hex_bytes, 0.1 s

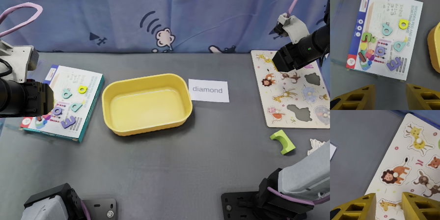R 341 510 403, -17 94 30, 87 0 50, 26. L -258 439 231, -2 91 41, 100 0 5, 32. Camera 625, 3 90 44, 100 -3 0

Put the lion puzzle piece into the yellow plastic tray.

7F18168568137F87DABA4800800800800800800A76
